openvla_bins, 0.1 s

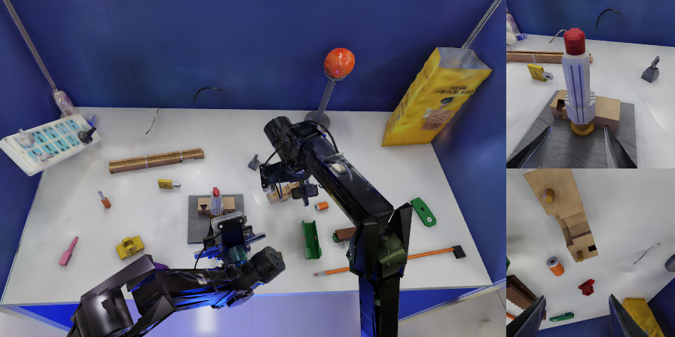R 134 32 879, 26 34 90, -10 -92 37, 56. L -76 131 842, -34 -64 69, 94 -23 25, 45. Camera 853, 8 -54 -84

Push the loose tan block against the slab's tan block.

118 132 139 121 128 108 163 128 128 128 128 128 128 133
